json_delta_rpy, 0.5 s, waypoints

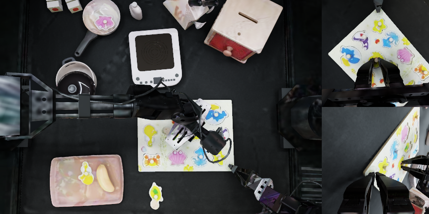R -153 -228 24, 39 63 -67, 36 57 74, 0. L -45 -116 23, -31 -39 -87, -78 63 -1, 10. Camera -12 3 677, 7 -2 -100, 1 -100 2

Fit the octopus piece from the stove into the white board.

{"right": {"position": {"x": 3.8, "y": -4.9, "z": -7.2}, "rotation": {"roll": -1.7, "pitch": -0.2, "yaw": -0.7}}, "left": {"position": {"x": 0.0, "y": 3.5, "z": -1.6}, "rotation": {"roll": 0.4, "pitch": 0.0, "yaw": 0.6}, "grip": 0.00}}
